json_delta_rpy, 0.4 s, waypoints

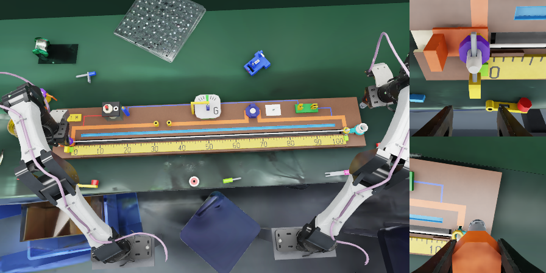R 436 -537 184, 23 -2 -97, 15 -99 5, 32. L 357 507 102, -28 0 -96, -2 -100 1, 33. Camera 81 24 1084, 27 -1 -96, -5 -100 0

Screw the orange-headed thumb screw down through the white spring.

{"right": {"position": {"x": -27.4, "y": -9.4, "z": -8.6}, "rotation": {"roll": 2.3, "pitch": 0.8, "yaw": 21.4}, "grip": 0.00}, "left": {"position": {"x": 0.1, "y": 0.0, "z": -0.1}, "rotation": {"roll": 0.0, "pitch": -0.1, "yaw": 0.0}}}
